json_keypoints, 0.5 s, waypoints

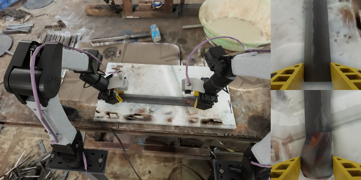R 259 -141 45, 1 34 -94, 100 -1 1, 45. L 268 171 31, 0 -62 -79, -100 1 -1, 37. Camera -163 18 703, 57 11 -82, 10 -99 -7
{"right": {"points": [257.2, -182.8, 157.8, 226.2, -141.1, 44.8, 291.1, -141.8, 45.4]}, "left": {"points": [267.7, 245.3, 125.8, 239.7, 171.3, 31.2, 296.9, 170.9, 31.8]}}

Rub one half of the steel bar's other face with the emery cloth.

{"right": {"points": [259.8, -168.7, 144.1, 248.5, -129.5, 30.8, 268.5, -129.8, 30.4]}, "left": {"points": [267.7, 245.3, 125.8, 258.3, 171.2, 31.4, 278.3, 171.1, 31.6]}}
